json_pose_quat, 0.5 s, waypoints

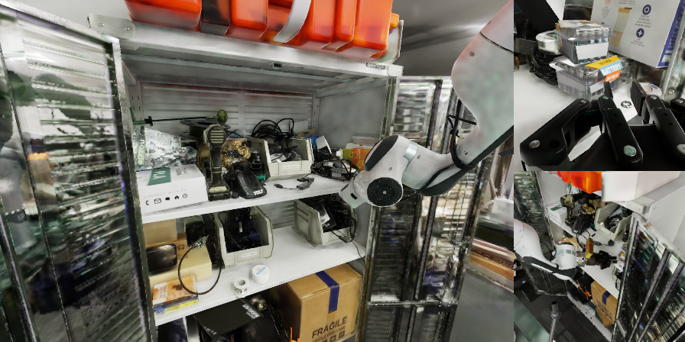R 662 -248 362, 71 -70 -12, -70 -71 2, 27. Camera 162 450 545, 86 -46 -21, -47 -88 0
{"arm": {"position": [0.662, -0.248, 0.362], "rotation": [0.259, 0.693, -0.278, 0.613], "gripper": 0.027}}

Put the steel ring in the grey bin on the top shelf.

{"arm": {"position": [0.667, -0.275, 0.344], "rotation": [0.256, 0.693, -0.283, 0.611]}}
